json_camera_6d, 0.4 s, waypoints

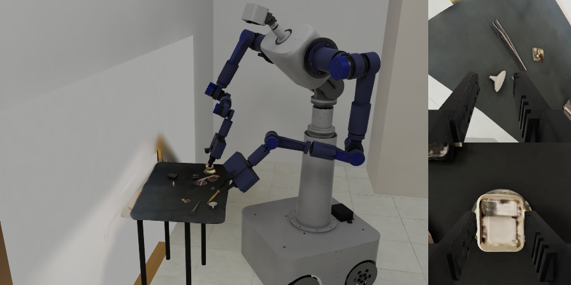R -21 109 2178, -37 88 29, -8 -34 94, 32. L 39 192 1762, -68 67 29, -48 -71 51, 23. Camera 898, 0 -94 -34
{"right": {"position": [-0.021, 0.109, 2.178], "rotation": [-0.923, -0.327, -0.202, -0.085, -0.339, 0.937], "gripper": 0.032}, "left": {"position": [0.039, 0.192, 1.762], "rotation": [-0.549, -0.206, -0.810, -0.484, -0.711, 0.510], "gripper": 0.023}}

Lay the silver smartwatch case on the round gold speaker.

{"right": {"position": [-0.021, 0.109, 2.178], "rotation": [-0.923, -0.327, -0.202, -0.085, -0.339, 0.937], "gripper": 0.031}, "left": {"position": [0.039, 0.192, 1.762], "rotation": [-0.549, -0.204, -0.811, -0.486, -0.711, 0.508], "gripper": 0.024}}
